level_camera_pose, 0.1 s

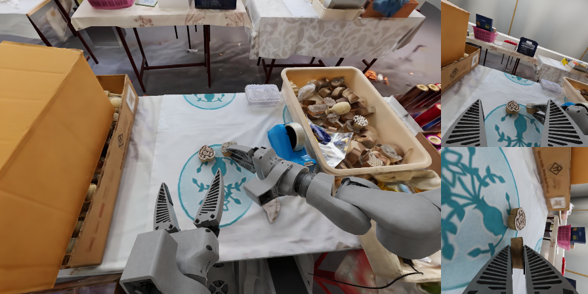R 55 491 273, -58 54 62, -37 -84 39, 22. L -51 360 127, -3 35 94, 94 -30 15, 119. Camera 542, 3 86 51, 100 -4 0
R514623318442554562463416539022 L487590282497535594594470515119

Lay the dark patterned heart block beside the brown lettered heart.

R513624318442553562463415539000
